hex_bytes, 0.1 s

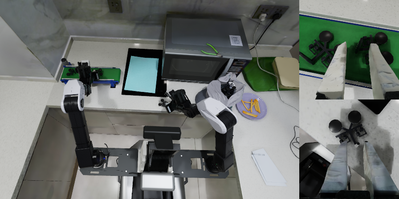R 136 911 447, -36 76 54, 83 0 56, 23. L -357 856 642, -10 51 86, 99 0 12, 28. Camera 970, 2 89 46, 100 -2 0

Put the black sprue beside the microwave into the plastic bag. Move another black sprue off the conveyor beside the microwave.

7F9802816800800800C2F7F97FB824800800800BC2
